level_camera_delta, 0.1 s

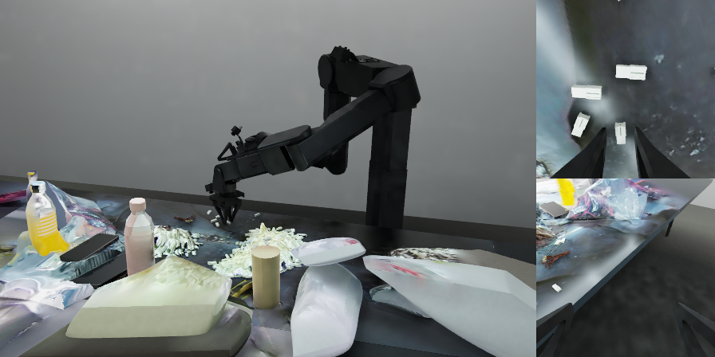R -161 685 2049, -87 39 -31, -34 -2 94, 99. L -135 796 1781, 0 100 1, 74 0 68, 27. Camera 811, 0 34 94, 100 0 0

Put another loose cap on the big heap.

R501501498 L501504499499501500477
